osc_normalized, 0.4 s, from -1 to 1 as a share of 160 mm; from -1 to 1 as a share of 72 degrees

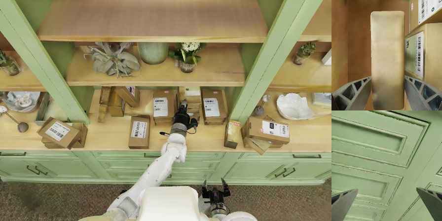R 301 -267 -145, 90 -8 -42, 3 -97 25, 87. L 613 -89 193, 97 -22 -14, -14 0 -99, 40. Camera -3 3 1085, 54 0 -84, -1 -100 -1

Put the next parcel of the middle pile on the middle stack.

[0.000, 0.000, 0.000, 0.000, 0.000, 0.000, -1.00, 0.012, -0.001, -0.050, 0.000, 0.000, 0.000, 1.00]
